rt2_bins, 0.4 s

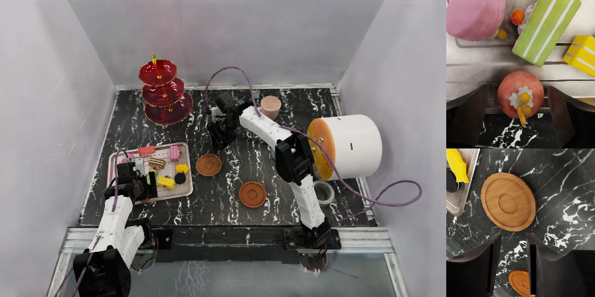R 343 37 93, 1 51 -86, 59 -70 -41, 30. L 175 332 22, 48 8 -87, 17 -99 0, 71. Camera -168 -4 953, 51 2 -86, 0 -100 -2

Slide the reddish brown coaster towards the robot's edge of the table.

0 129 130 113 128 128 128 173 128 128 128 128 128 128 204
